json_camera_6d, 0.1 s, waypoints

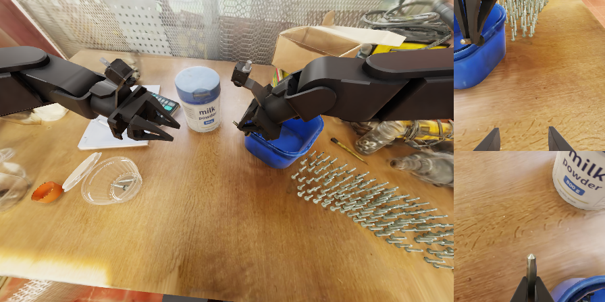R 38 -61 345, -58 21 78, 36 -80 48, 5. L -120 -44 307, 87 41 27, -22 82 -52, 32. Base. Camera 410, 1 -52 -85
{"right": {"position": [0.038, -0.061, 0.345], "rotation": [-0.728, -0.562, -0.393, 0.358, -0.800, 0.481], "gripper": 0.005}, "left": {"position": [-0.120, -0.044, 0.307], "rotation": [0.439, -0.393, -0.808, -0.221, 0.824, -0.521], "gripper": 0.032}, "base": [0.000, 0.000, 0.000]}

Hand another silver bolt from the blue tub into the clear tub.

{"right": {"position": [0.025, -0.056, 0.342], "rotation": [-0.706, -0.559, -0.434, 0.331, -0.803, 0.496], "gripper": 0.000}, "left": {"position": [-0.110, -0.050, 0.308], "rotation": [0.478, -0.381, -0.791, -0.192, 0.834, -0.517], "gripper": 0.034}, "base": [0.000, 0.000, 0.000]}
